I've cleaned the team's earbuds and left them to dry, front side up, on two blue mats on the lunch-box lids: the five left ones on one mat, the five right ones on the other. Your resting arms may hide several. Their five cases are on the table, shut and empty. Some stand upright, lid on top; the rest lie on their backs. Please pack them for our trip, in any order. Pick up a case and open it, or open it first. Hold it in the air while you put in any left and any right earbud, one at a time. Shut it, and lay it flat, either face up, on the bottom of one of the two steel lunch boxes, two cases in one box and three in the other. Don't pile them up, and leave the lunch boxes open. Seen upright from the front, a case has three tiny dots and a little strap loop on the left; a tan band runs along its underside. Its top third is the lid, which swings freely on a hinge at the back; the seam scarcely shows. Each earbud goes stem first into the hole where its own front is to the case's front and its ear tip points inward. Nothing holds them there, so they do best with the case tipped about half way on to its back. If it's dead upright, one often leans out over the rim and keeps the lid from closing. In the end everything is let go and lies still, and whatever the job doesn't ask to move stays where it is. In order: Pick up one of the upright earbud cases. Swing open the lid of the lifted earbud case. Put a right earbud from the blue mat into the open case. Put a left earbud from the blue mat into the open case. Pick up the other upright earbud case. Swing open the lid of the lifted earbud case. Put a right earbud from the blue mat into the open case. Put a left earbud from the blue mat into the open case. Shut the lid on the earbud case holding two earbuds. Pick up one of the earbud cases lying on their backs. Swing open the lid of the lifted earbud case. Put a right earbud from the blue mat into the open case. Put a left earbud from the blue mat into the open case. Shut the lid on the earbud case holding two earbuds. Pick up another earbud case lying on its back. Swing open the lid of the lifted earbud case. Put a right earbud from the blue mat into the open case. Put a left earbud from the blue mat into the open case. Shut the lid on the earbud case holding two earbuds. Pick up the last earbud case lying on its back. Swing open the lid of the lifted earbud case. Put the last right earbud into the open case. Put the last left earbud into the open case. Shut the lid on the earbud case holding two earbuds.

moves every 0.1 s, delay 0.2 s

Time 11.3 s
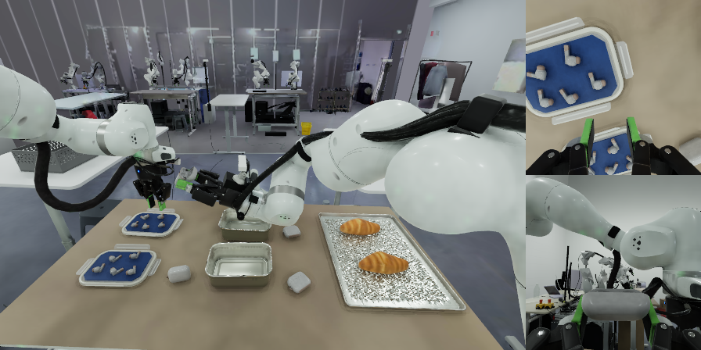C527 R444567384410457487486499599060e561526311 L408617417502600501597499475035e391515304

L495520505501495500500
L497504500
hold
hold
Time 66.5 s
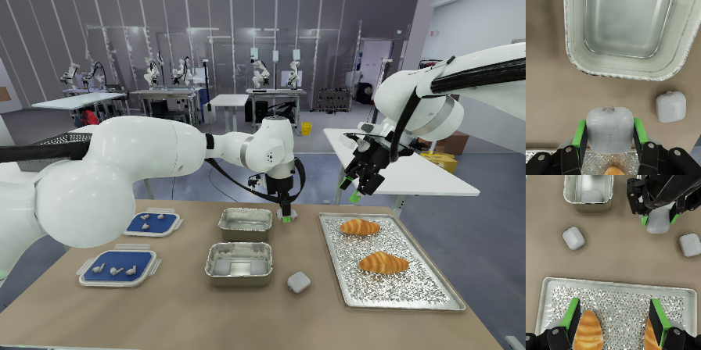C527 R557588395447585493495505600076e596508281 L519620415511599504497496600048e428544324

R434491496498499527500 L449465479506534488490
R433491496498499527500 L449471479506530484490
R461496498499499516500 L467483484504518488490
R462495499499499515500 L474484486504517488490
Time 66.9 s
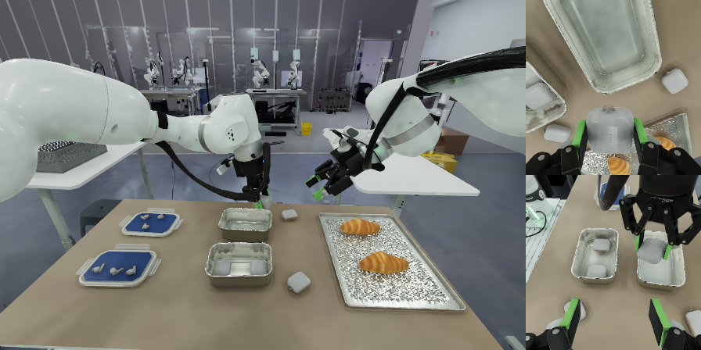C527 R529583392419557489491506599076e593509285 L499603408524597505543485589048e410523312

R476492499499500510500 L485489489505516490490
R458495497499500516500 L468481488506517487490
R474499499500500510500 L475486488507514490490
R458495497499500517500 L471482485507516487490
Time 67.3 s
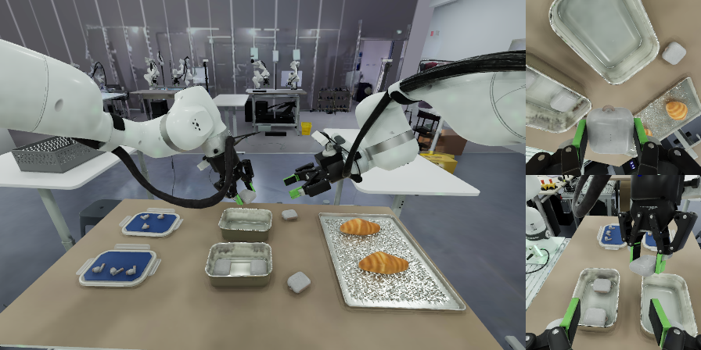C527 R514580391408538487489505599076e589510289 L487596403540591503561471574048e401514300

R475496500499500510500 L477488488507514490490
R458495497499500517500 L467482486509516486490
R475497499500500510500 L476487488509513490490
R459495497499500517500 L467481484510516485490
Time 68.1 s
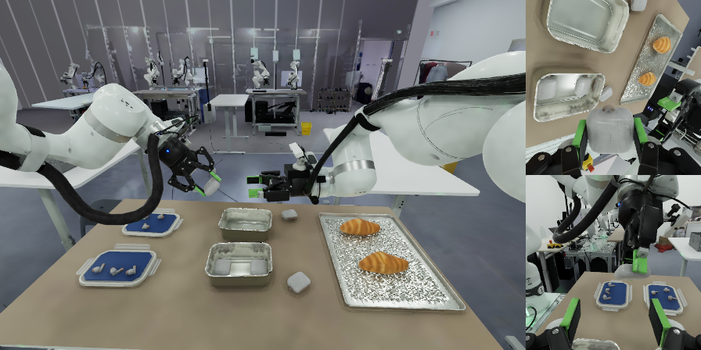C527 R486576389401499487487503599076e578515299 L465581394569572500569435532048e394508279

R430499496498500526500 L467470477506506492490
R453494500499501520500 L493483487502503498490
R471495501499501512500 L499493495
R490496500500500505500
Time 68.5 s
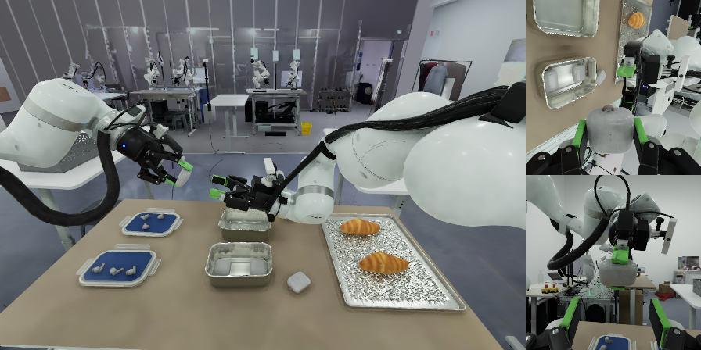C527 R463573386407466487486501599076e566522308 L451569386579561498561421511048e392507270

R497498499
hold
hold
R499501498
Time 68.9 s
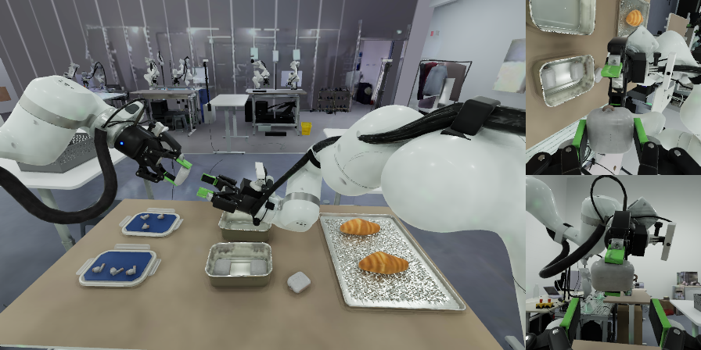C527 R456572386411456489487499599076e562526312 L451567385580560498560421510048e392507269

R499501498
hold
hold
hold
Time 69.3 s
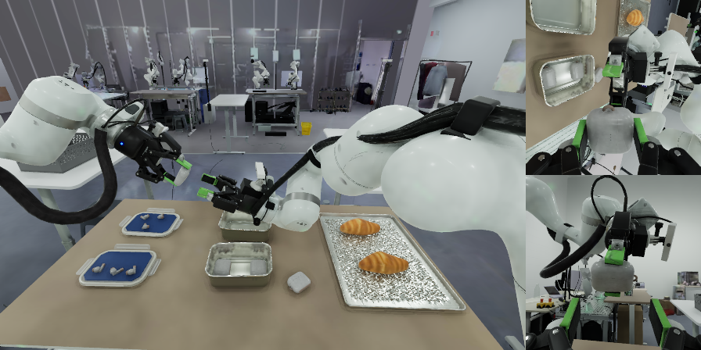C527 R456572386411456488487499599076e561526312 L450567385580561498560421510048e392507269

R490496498
R481491497499501499500
R472488496
R472487496
R481491498
R488495501
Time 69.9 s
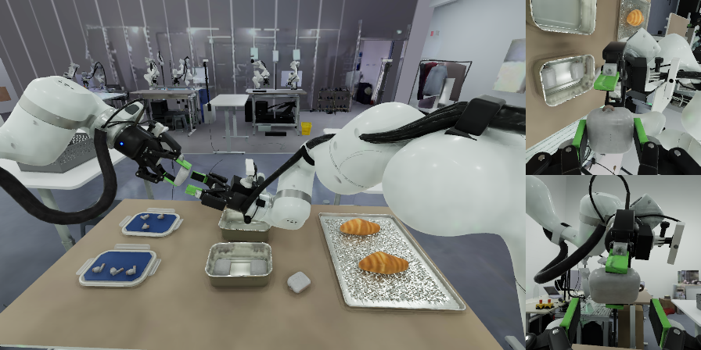C527 R448569384410457488487500599076e560526310 L450567385580561498560421510048e392507269

R495498501
R498499501
R499500501500501500460
R500500501500501500460
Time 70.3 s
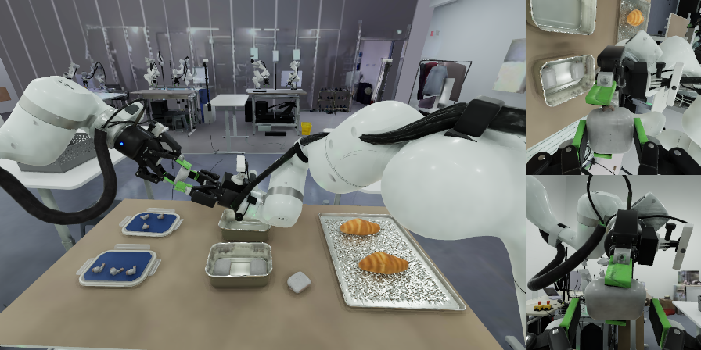C527 R443567384410457489487500599076e559526310 L450568385580561498560421510048e392507269

R500500501500501500460
R500500500500501500460
R500500500500501500460 L497497499500500500514
R500500500500501500460 L494495499500500500513
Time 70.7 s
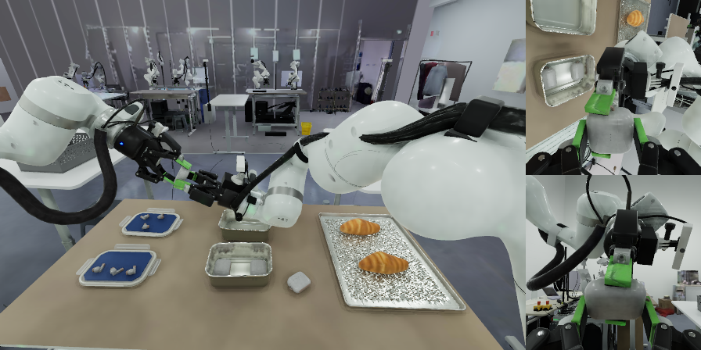C527 R443567384410457489488500599060e559526310 L450568385580561498561421510048e392507269

R500500500500500500460 L486487498500500502513
L479481497500499504508
L493480499502497517500
L511485500503495529500
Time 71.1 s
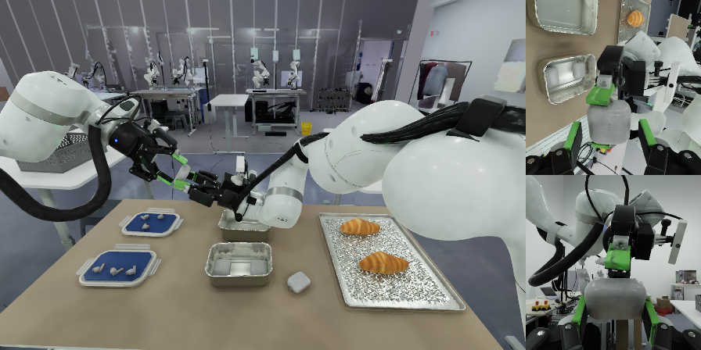C527 R443567384410457490489500599060e559526309 L447564384578562499562422510061e392507267

L525490503504495530474
L519497504502496524474
L506506506500498512477
L507504505500499504486
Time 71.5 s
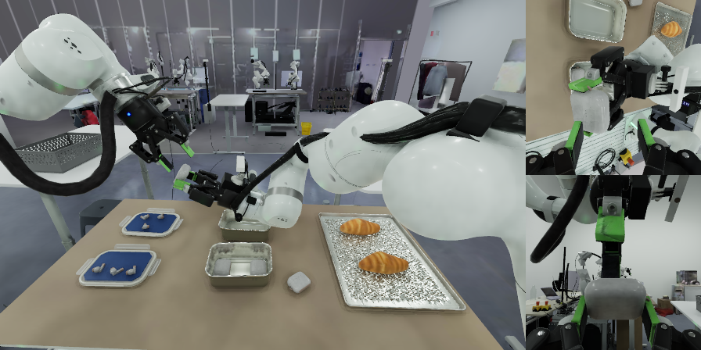C527 R443567384410457490488500599060e559526310 L451559383552585506585448511054e395507263

L506501503500499499494
L510498502
R500498499 L514497502
L513499502
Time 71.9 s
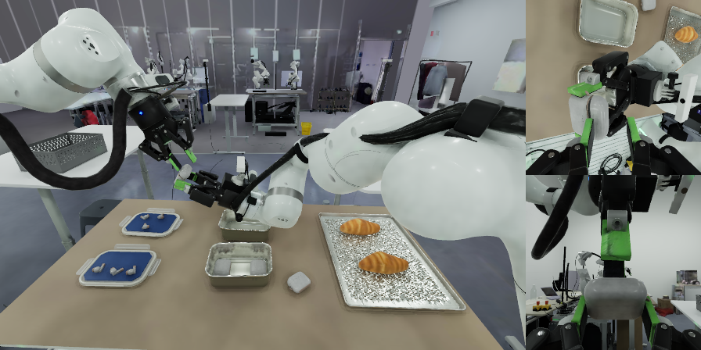C527 R443567384410457489488500599060e559526310 L453559385546589507588454512036e396507265

L512502503
L511503503
R500502501 L510501503
L507499503
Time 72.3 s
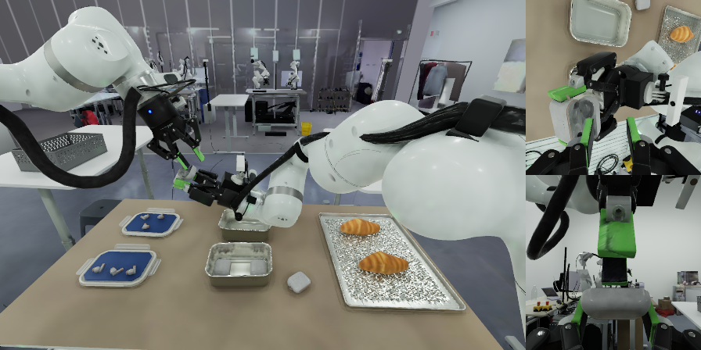C527 R443566384410457489488500599060e559526310 L458559385546588507588453512035e396507266

L482496504
L459496505
L441507510
L441518513
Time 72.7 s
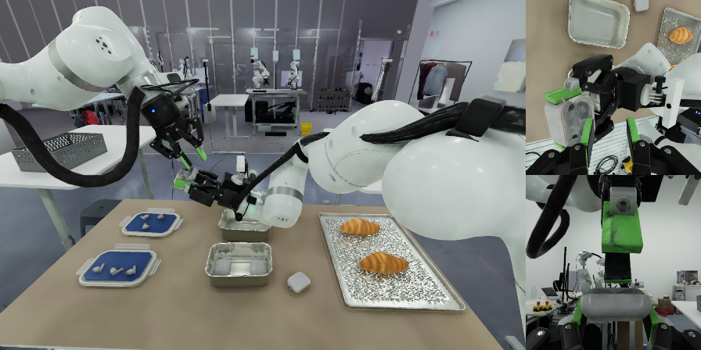C527 R443566384410457489488500599060e559526310 L456558386546589507588454513035e396507267

L447532519500501502500
L449535523500501504500
L455541525499501508500
L456544526499501511500
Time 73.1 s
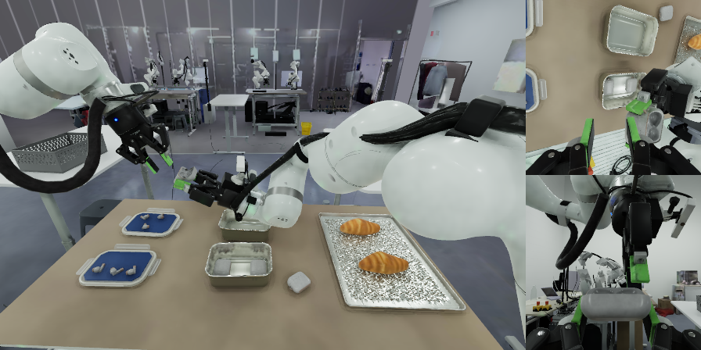C527 R443567384410457489488500599060e559526310 L432567392544589507589455512035e393507269

L459546526499500513500
L461547526499500513500
L464550526499500513500
L466552526499500513500
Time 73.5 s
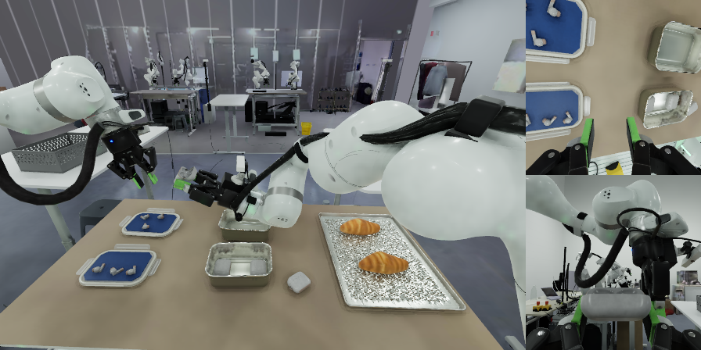C527 R443567384410457489488500599060e559526310 L415583401532595505594468512035e391508279

L469554525499500513500
L471555523498500513500
L477558520499500511500
L481559517499500509500
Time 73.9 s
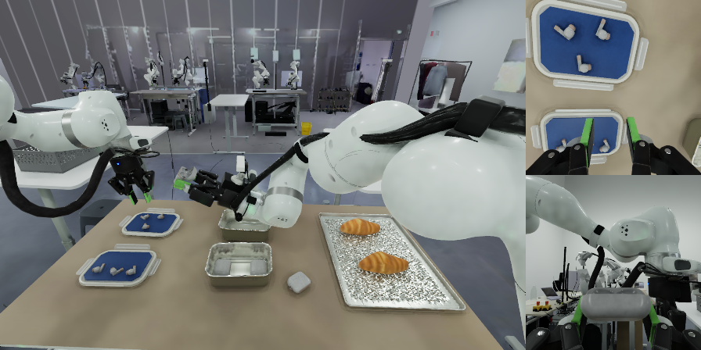C527 R443567384410457489488500599060e559526310 L399608412511599503599489512035e389511295

L489542510500499505500
L494525506
L498505502
L498501500
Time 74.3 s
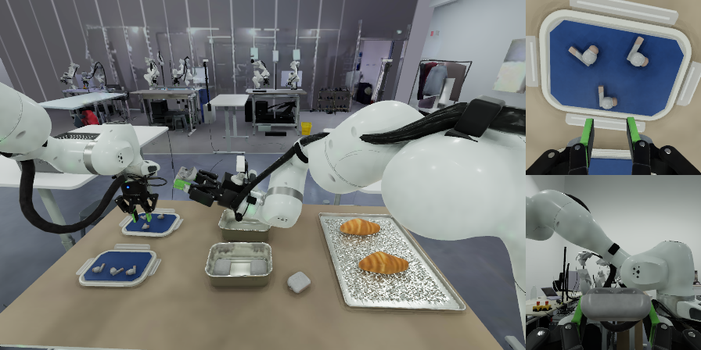C527 R443567384410457489488500599060e559526310 L393629417501600501599499512035e387516307

hold
hold
L499511500
L499522501
L499525501
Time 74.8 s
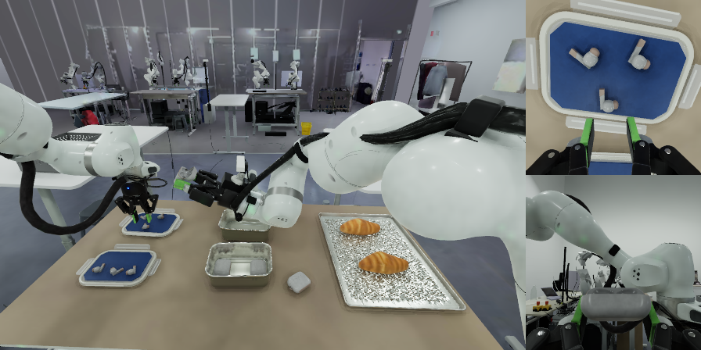C527 R443567384410457489488500599060e559526310 L392630417500600501599499513035e387517308

L500519502
L499507501
L500502500
L499501500500500500464
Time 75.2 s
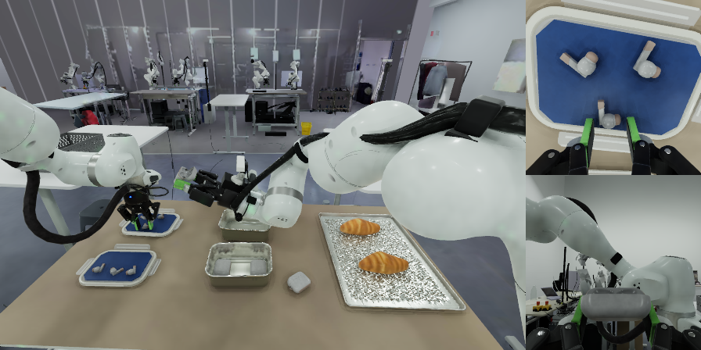C527 R443567384410457489488500599060e559526310 L392638417500600501599499513035e386518311

L500501500500500500464
L500500500500500500467
L500498501500500500475
L501475499500495500476
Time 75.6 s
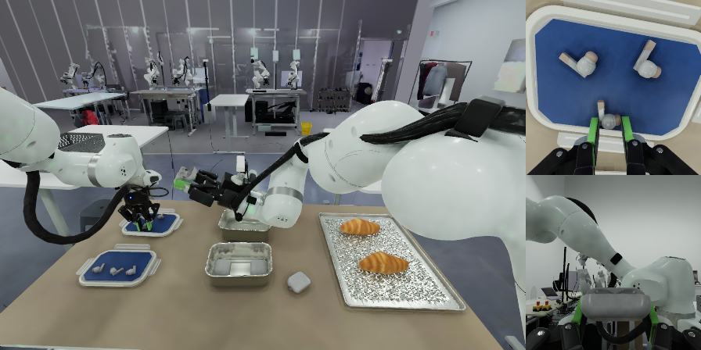C527 R443567384410457489488500599060e559526310 L392638417500600501599499513023e387518311

L503453496500491500476
L509436488499483500490
L514437484499476500490
L520443481499473498490
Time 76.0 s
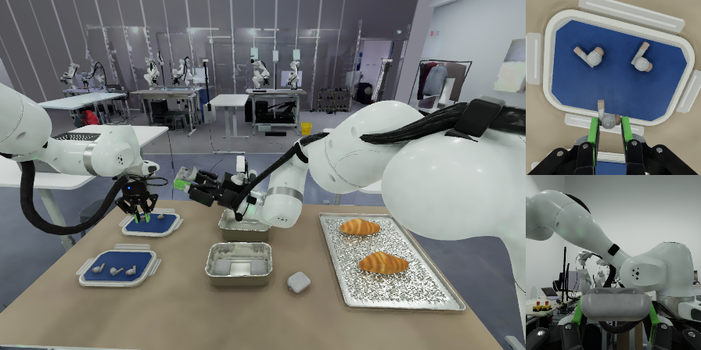C527 R443567384410457489488500599060e559526310 L393626417500600502597499523023e387515305

L523443478499472496490
L526444474498472490490
L529445474498472484490
L532448473497472478490
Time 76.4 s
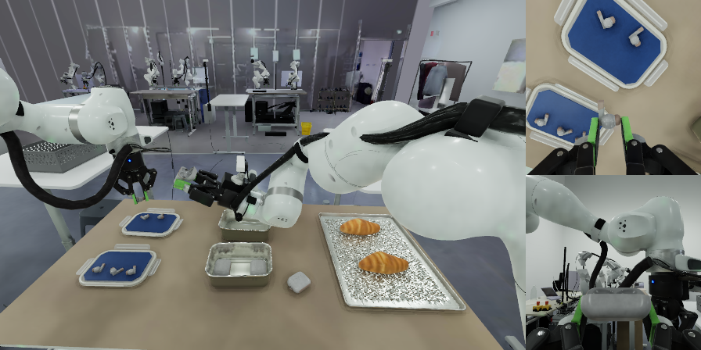C527 R443567384410457489488500599060e559526310 L402601409504600502580496560023e390510291

L534450472496473475490
L539453471493474474490
L541455472491474473490
L545458473488476473490
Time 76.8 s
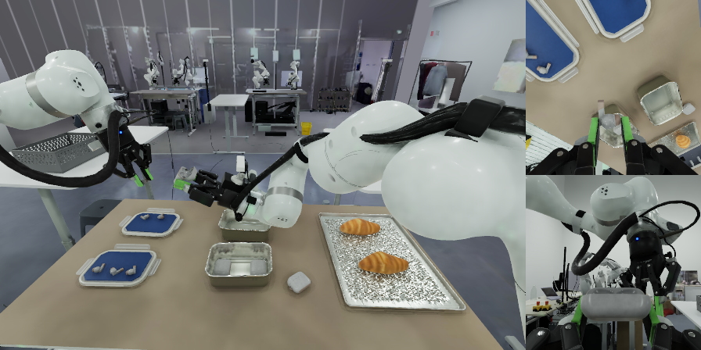C527 R443567384410457489488500599060e559526310 L416578398534594505544480588023e390507276

L548460472486477473490
L554469476485480476490
L558475480487483478490
L554489489491489485490
